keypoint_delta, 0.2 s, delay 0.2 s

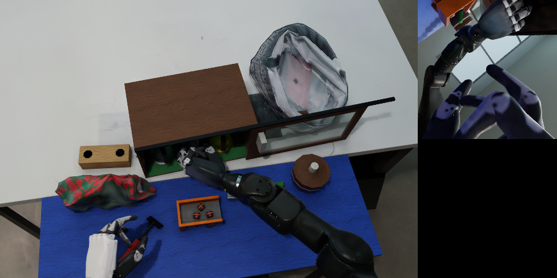R -47 877 446, -26 56 79, -95 1 -32, 43, tips -75 83 153, -81 143 162, -83 101 130, -110 121 131, -97 103 84. L -148 816 212, 86 -4 50, -44 -55 71, 41, tips 66 92 156, 70 153 161, 74 111 130, 101 133 132, 88 112 84. Camera 957, 0 89 46, 100 0 0

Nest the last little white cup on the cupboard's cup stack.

R498509498519505504479503491t500495501i500507500 L500500500497497504502503496t500501500m500500500
